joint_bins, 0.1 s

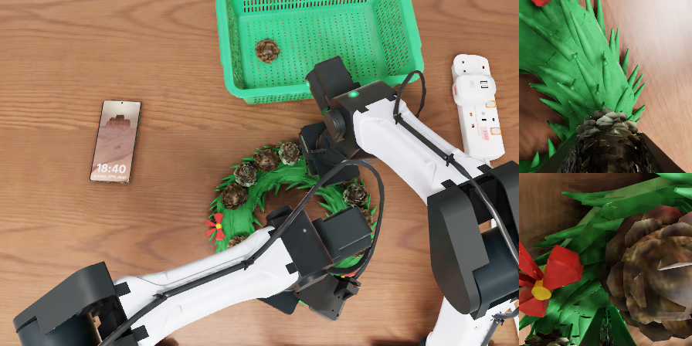R joints 24 111 75 -50 -12 94, 324 -74 42, -3 21 -98, -95 -32 -4, 0. L joints -65 98 68 -61 0 53, 134 -14 88, -1 2 -100, -90 44 2, 31. Camera 34 30 899, 32 -1 -95, 0 -100 1

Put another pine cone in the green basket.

128 128 128 128 128 128 0 133 124 134 121 128 131 0
